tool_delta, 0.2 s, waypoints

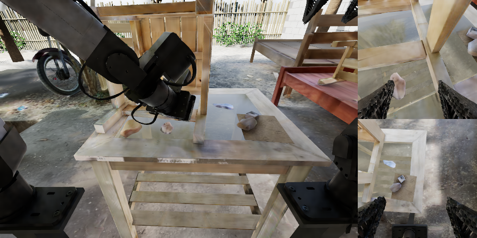R 353 -5 449, -1 89 45, 100 1 0, 94. L -4 220 406, 31 65 69, 91 0 -41, 69. Camera 304, -1 52 85, 100 1 0

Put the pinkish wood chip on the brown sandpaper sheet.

R500500500 L485470497503495497501
